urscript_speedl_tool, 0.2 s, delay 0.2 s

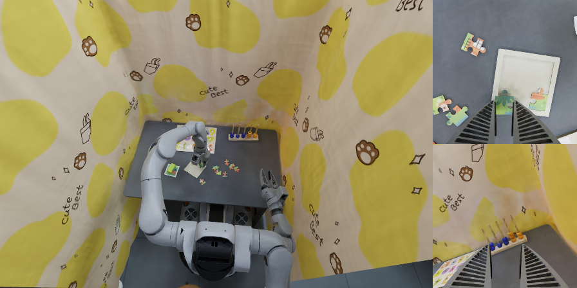R 310 1171 563, -8 17 98, 91 41 0, 47. L -65 1344 705, 0 100 1, -90 -1 44, 26. Camera 1384, 2 84 54, 100 -2 0

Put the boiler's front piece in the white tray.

speedl(in_tool([0.000, 0.000, 0.000, 0.00, 0.00, 0.00]), a=5) # right
rq_move(154) # right
speedl(in_tool([0.000, 0.006, 0.020, -0.01, 0.02, 0.18]), a=5) # left
rq_move(209) # left
